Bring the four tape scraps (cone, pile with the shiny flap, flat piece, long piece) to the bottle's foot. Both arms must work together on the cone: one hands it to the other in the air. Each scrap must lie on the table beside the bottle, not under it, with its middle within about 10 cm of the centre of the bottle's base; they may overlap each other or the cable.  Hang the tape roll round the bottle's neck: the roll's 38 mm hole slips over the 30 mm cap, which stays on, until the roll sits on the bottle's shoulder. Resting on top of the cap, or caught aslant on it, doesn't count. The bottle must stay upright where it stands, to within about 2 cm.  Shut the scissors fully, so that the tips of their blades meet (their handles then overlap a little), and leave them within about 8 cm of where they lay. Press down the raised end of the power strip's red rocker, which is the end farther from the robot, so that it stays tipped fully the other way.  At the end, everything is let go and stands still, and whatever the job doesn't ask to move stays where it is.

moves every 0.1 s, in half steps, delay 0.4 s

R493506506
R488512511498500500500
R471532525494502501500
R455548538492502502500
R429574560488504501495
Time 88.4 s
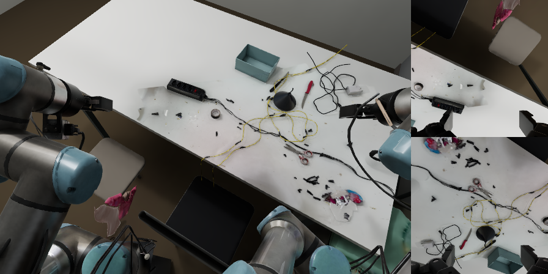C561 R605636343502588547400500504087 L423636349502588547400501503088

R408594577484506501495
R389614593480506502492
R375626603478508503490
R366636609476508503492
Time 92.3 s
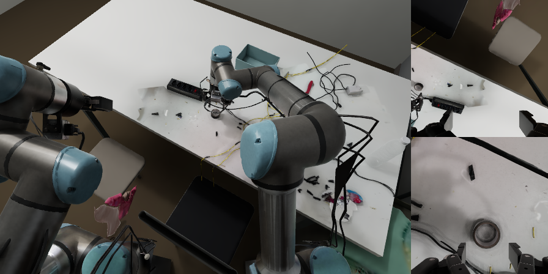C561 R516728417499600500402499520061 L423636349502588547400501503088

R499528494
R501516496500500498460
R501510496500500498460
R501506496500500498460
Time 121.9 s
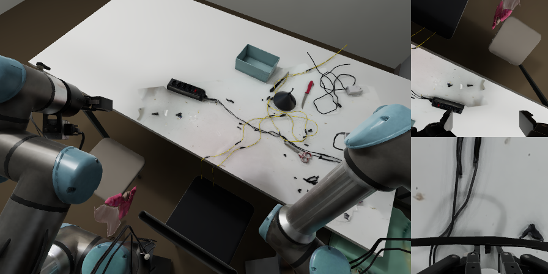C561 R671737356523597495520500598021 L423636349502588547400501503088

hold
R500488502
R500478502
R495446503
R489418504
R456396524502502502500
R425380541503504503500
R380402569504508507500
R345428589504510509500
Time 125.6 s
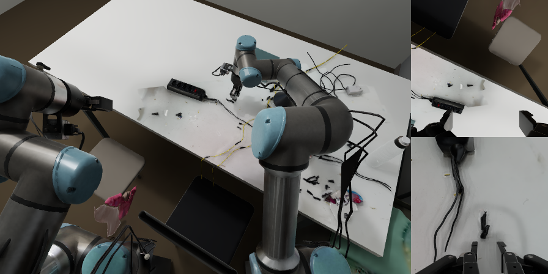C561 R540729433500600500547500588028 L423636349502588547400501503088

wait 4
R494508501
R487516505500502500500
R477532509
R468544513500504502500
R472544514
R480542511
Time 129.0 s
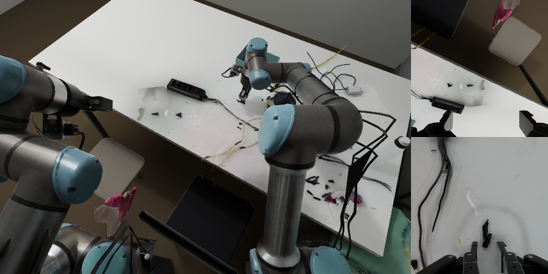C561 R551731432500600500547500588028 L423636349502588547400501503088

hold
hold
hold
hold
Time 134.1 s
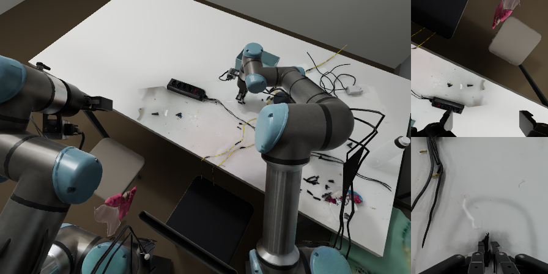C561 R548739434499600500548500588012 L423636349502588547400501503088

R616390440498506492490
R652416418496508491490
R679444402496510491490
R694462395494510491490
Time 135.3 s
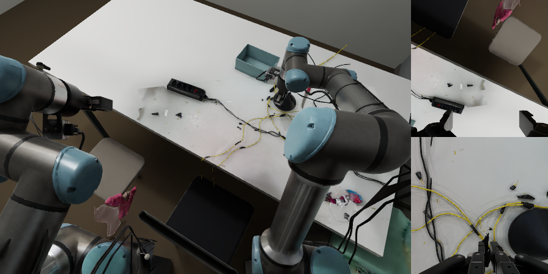C561 R590718412507600494555501584011 L423636349502588547400501503088

R709500385494510489490
R709502385494510489490
R709504385494512489490
R709506385494512489490
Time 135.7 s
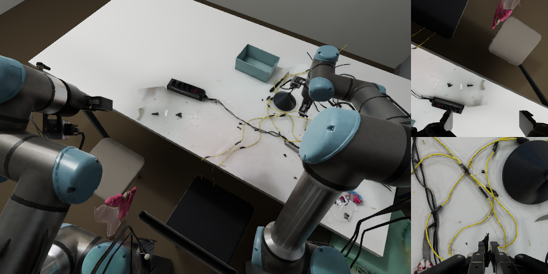C561 R615718398510599491559501581011 L423636349502588547400501503088

R700520385496512489490
R690534387496510491490
R660558398496508493490
R632578410497504495490
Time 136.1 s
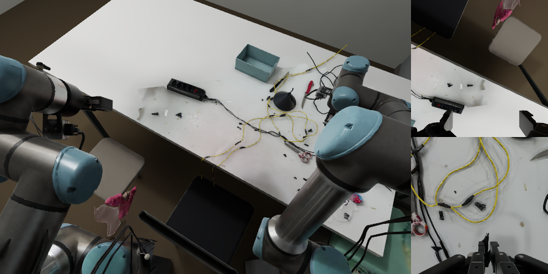C561 R640719385514598487563501578011 L423636349502588547400501503088

R597588428
R571588442
R545572462
R527558474
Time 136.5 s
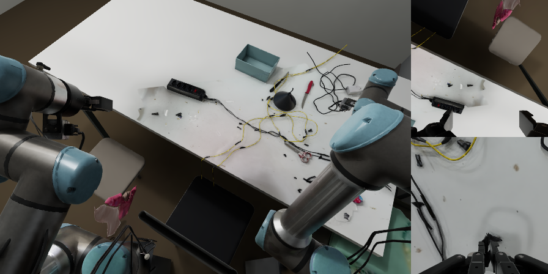C561 R663722372517597485566500575011 L423636349502588547400501503088

R515538484
R509524492
R503512495500500500515
R502506498502500500515
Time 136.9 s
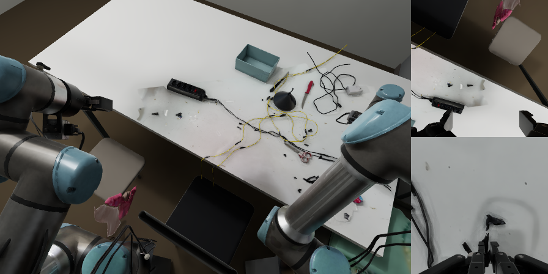C561 R673733365518597484566500575011 L423636349502588547400501503088

R502502498502500500515
R500502498502500500515
R500500498500500500512
hold
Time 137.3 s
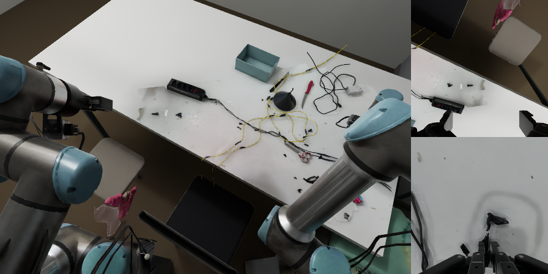C561 R674736364518597484566500575011 L423636349502588547400501503088

hold
hold
R500488500
R498476502
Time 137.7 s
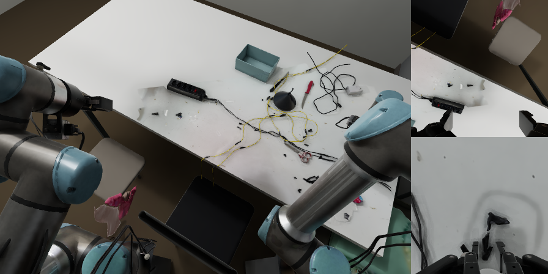C561 R674737363518597484566500575026 L423636349502588547400501503088

R495448505
R492420510
R457398518502502500500
R423382525
R372402534504504501500
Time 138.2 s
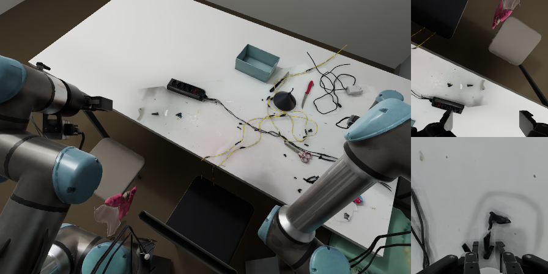C561 R674736363517597484566501575026 L423636349502588547400501503088

R333426542505506503500
R303454547507508505500
R285476546506508507500
R277488546506508507505
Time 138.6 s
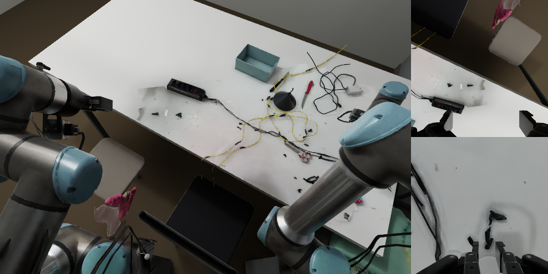C561 R670725365518597484567500575026 L423636349502588547400501503088

R272492545506508507505
R270496545506508507506
R270496545508508507506
R270498545507508505500
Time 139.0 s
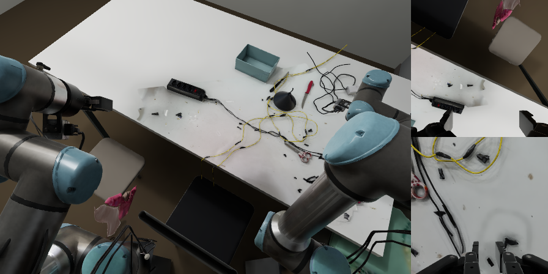C561 R648718370516598486569499573026 L423636349502588547400501503088

R270500545507508505500
R268500546505508505500
R269500548506508507500
R269502550506508507500
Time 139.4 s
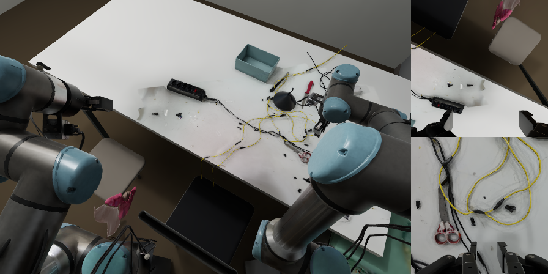C561 R621717376513598488571499570031 L423636349502588547400501503088

R269504550506508507500
R269506550506508507505
R269506548506508507505
R269506548505508505506
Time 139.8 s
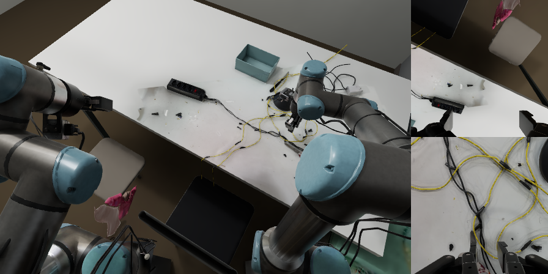C561 R594717382510599490574499568031 L423636349502588547400501503088

R269508548507508505506
R269508548507508505505
R267510550508508507500
R267510550506508507500
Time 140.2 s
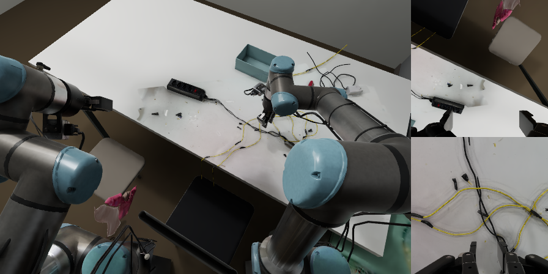C561 R566717388507599493576499565033 L423636349502588547400501503088

R267512550506508507500
R267512548506508507500
R267512548505508505500
R275520547505506505500
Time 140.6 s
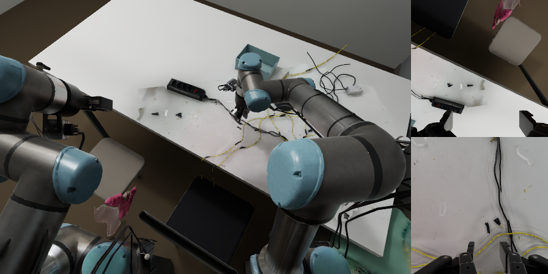C561 R539718394505600495578499563038 L423636349502588547400501503088

R281526545505506505500
R304540540505504503500
R326550536
R359556528
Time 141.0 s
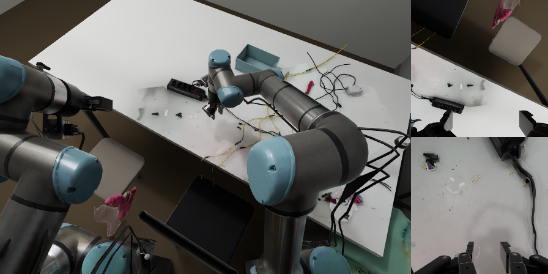C561 R511719400502600498580499560039 L423636349502588547400501503088

R384558523
R416550516
R439542511
R460530506
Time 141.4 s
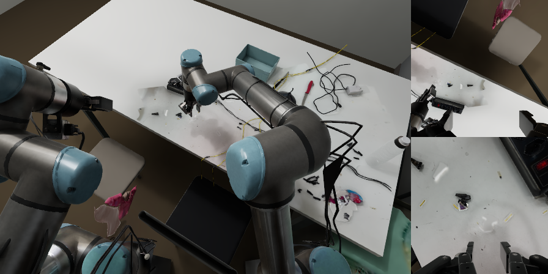C561 R488723405501600500581499558039 L423636349502588547400501503088

R476520503
R486512503
R492508502
R496504501
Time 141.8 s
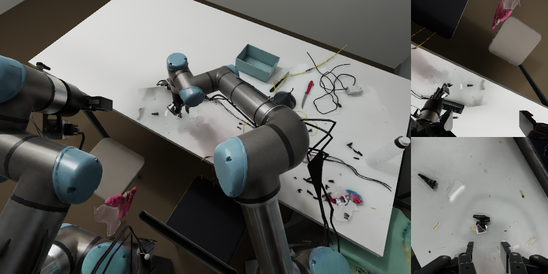C561 R476728407501600500581499558039 L423636349502588547400501503088

hold
hold
hold
hold
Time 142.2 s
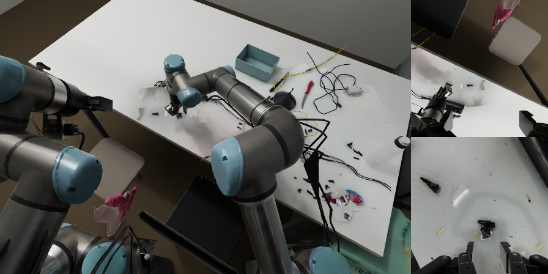C561 R474730408501600500581499558039 L423636349502588547400501503088

R498506509
R491514516
R482530532500502502500
R475544544
R477548538
R484546528
R489536517
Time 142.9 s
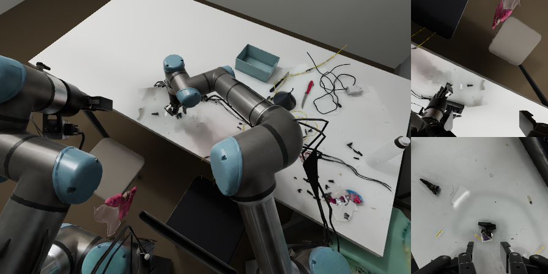C561 R473731409501600500581499558039 L423636349502588547400501503088

R494524510
R497516505
R498510502
R498506502
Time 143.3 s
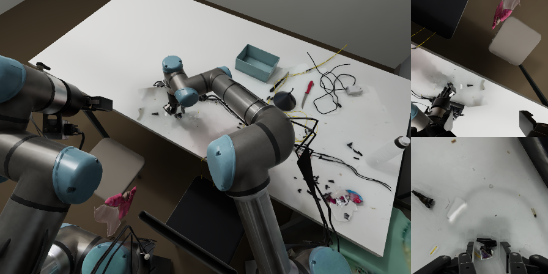C561 R471736413500600500582500558039 L423636349502588547400501503088

hold
hold
hold
hold
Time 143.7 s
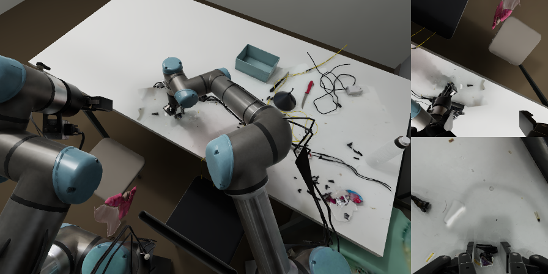C561 R471739414500600500582500558039 L423636349502588547400501503088

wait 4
R500500500500498500493
R500500500500498500493
R500500500500498500490
R500500500500498500490
R502502498498498500491
R502500498498498500494
